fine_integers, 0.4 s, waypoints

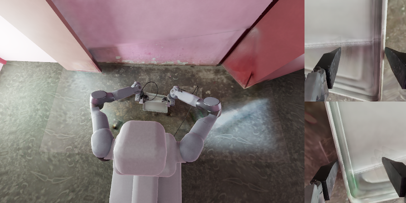R 459 -148 114, 2 24 -97, 8 97 24, 62. L 476 59 115, -1 -24 -97, 8 97 -24, 59. Camera 40 -36 1433, 30 2 -95, 4 -100 -1
45917,-14796,11418,1305,31010,3852,6173,47619,5949,11503,-1263,-31124,3747,5854

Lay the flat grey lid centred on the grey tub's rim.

45796,-16622,14528,1300,30988,3887,5972,47450,7656,14631,-1333,-31073,3829,5731
